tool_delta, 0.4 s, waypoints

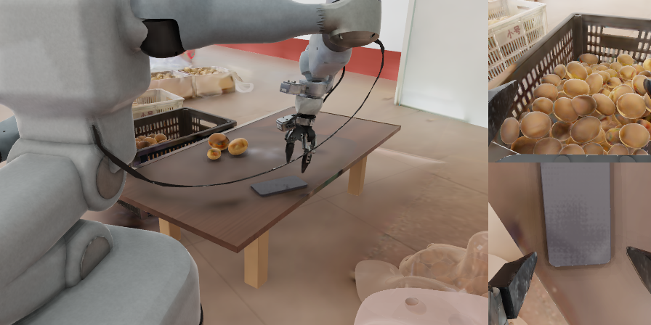R 148 457 1065, -15 99 -7, -43 -1 90, 78. L -451 402 1413, 34 28 90, 93 3 -36, 101. Camera 514, 0 39 92, 100 0 0

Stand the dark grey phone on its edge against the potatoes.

R503499549501500500509
